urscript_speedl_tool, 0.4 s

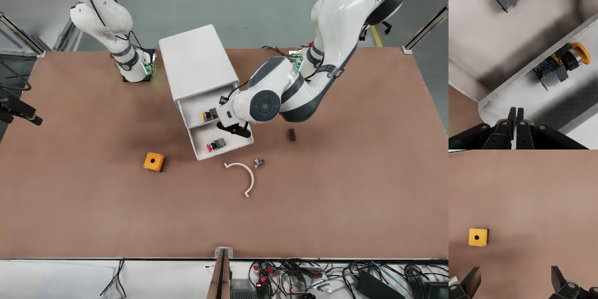R -584 476 259, 1 100 -7, -100 2 9, 85. L 17 650 418, -20 83 52, -92 -34 19, 2. Camera 938, -2 94 33, 100 2 0

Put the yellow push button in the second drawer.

speedl(in_tool([0.000, 0.000, 0.000, 0.00, 0.00, 0.00]), a=5) # right
rq_move(0) # right
speedl(in_tool([0.005, 0.037, -0.002, 0.30, 0.21, 0.63]), a=5) # left
rq_move(74) # left
